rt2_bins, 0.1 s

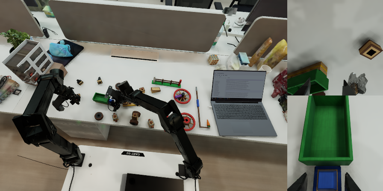R 356 187 35, 11 74 -66, 99 -15 0, 45. L 313 371 112, 20 -16 -97, 61 79 -1, 38. Camera -101 -41 888, 52 3 -85, 9 -100 2

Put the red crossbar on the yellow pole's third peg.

0 127 125 130 128 128 128 124 128 128 128 128 128 128 151
